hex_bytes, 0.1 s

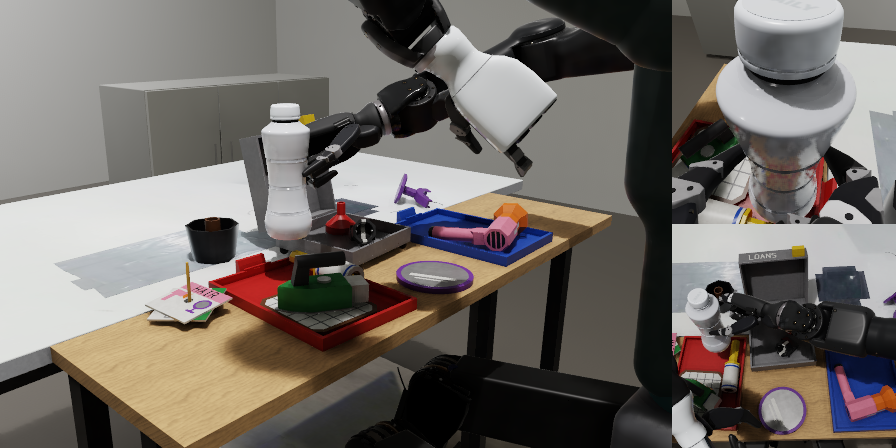R -65 188 864, -49 44 -75, -84 0 55, 49, tips 21 59 204, 17 128 203, 3 69 135, -20 76 137, -43 84 138. L 198 151 766, 27 74 62, 67 32 -67, 58, tips 5 76 186, 9 154 181, 20 97 133, 42 104 129, 65 111 125. Camera 349, 0 29 96, 100 0 0

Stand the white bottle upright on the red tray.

80980484681F8077EDFFF8008008008008008008008008008008008008008008008008008008008008004B0800800800800800800800800800800800800800800800
